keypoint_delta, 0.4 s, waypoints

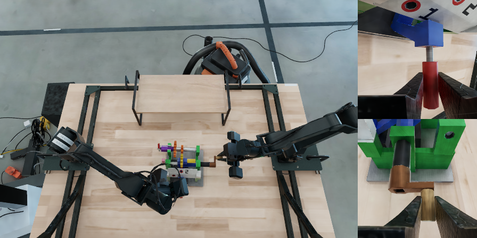R 154 950 268, -71 71 3, 5 0 100, 13. L -15 929 129, 66 74 16, 73 -68 12, 15. Camera 1042, -2 90 43, 100 2 0

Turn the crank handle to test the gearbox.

R500500500501500510499500489 L500469534487517456508495453
